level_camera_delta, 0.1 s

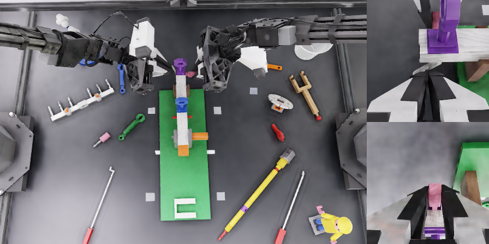R 19 750 352, -49 87 -2, 3 0 -100, 11. L -48 758 362, 81 59 0, 2 -2 -100, 0. Camera 800, -1 96 29, 100 1 0

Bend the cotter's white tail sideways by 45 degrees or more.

R500500500500500500489 L501493519500497498500
